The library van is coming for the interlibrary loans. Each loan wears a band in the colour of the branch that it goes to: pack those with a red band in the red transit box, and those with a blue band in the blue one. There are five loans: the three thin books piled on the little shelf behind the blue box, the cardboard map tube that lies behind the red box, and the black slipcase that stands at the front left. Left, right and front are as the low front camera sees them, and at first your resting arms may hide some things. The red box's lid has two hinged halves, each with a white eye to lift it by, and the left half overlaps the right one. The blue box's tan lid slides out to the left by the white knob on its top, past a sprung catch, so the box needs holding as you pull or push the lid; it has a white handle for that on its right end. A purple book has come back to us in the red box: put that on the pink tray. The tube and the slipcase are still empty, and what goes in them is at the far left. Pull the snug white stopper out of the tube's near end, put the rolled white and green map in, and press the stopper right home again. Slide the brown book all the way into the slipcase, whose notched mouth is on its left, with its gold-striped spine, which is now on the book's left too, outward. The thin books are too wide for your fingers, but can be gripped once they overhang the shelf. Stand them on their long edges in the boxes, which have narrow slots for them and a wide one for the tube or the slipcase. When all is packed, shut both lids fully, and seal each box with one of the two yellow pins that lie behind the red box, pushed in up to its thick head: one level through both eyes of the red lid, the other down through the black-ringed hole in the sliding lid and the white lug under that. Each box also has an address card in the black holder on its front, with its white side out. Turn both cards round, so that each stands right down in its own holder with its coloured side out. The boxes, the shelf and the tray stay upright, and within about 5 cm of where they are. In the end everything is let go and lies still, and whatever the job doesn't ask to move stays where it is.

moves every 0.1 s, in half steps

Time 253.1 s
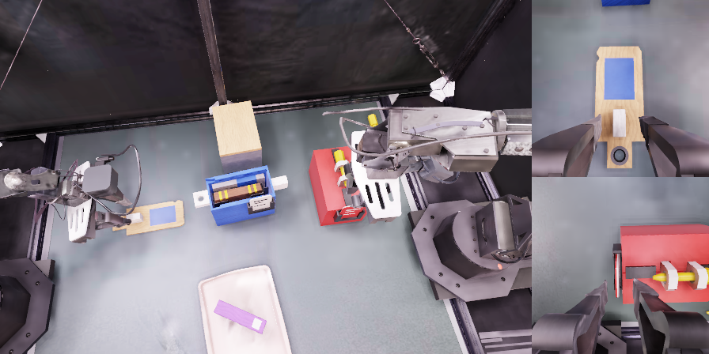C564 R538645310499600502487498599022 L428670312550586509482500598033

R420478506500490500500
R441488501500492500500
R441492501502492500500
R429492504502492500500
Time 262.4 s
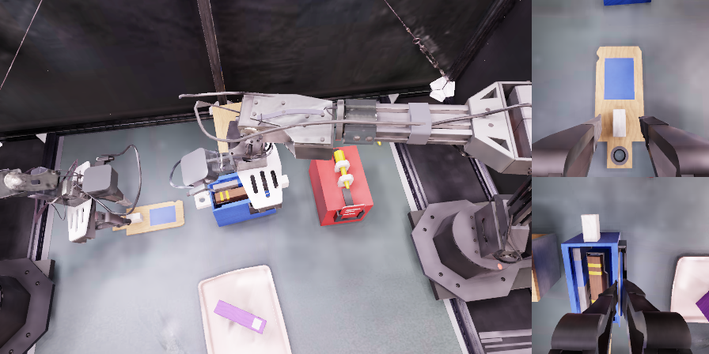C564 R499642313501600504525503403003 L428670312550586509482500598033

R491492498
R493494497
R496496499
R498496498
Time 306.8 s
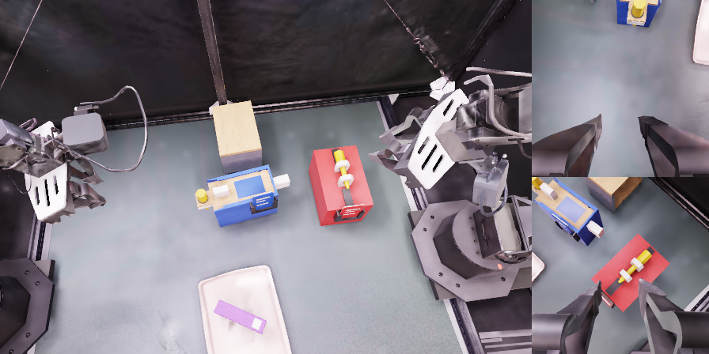C564 R543615318460586530559500580032 L429632308527596510461501592032

L464494493498492502500
L471496496498492502500
L475498497498492502500
L479500496499494504500
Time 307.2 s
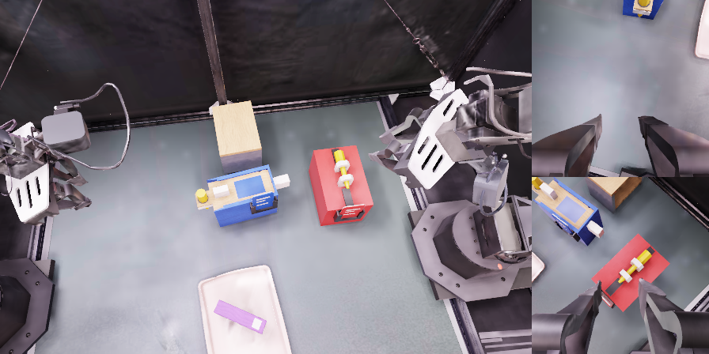C564 R543615318460586530559500580032 L425631307527596511458501591032

L481500498499494504500
L483500497498494502500
L484500499
L485502499500496502500
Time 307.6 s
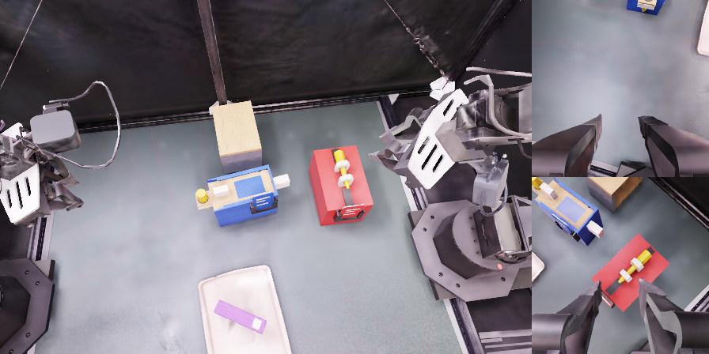C564 R543615318460586530559500580032 L421630306526596512455501589032

L492504500
L496504501
L498506500
L500504500
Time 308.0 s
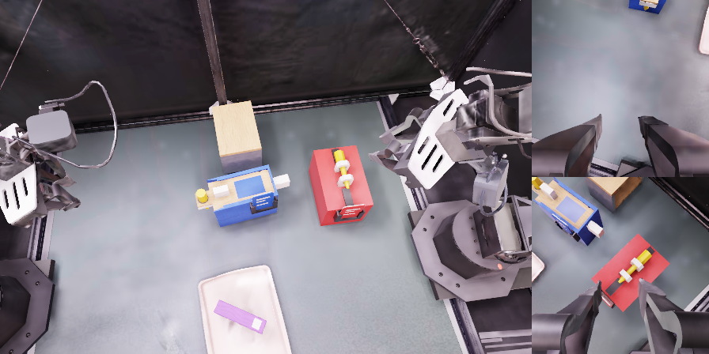C564 R543615318460586530559500580032 L421630306525596513454500589032

L500504500
L500504500
L500504500
hold
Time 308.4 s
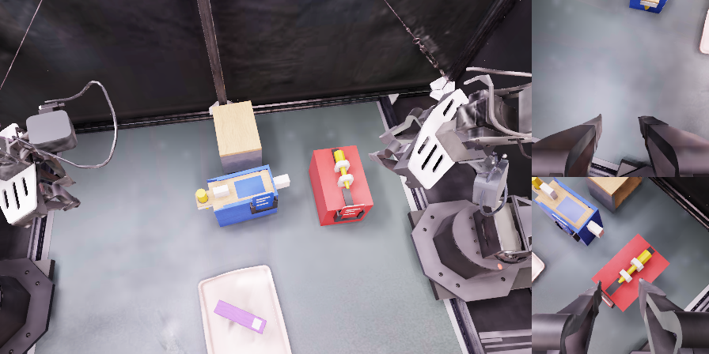C564 R543615318460586530559500580032 L421630306525596513454500589032

hold
hold
hold
hold
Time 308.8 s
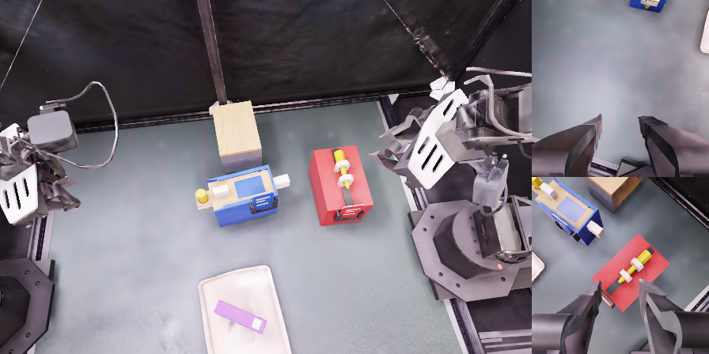C564 R543615318460586530559500580032 L421630306525596512454500589032

hold
hold
hold
hold
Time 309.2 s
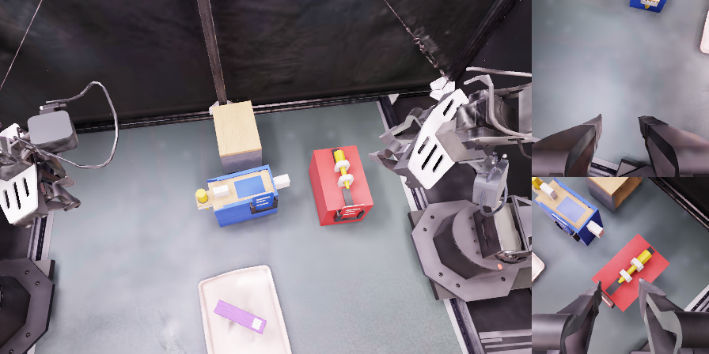C564 R543615318460586530559500580032 L421630306525596512454500589032

done
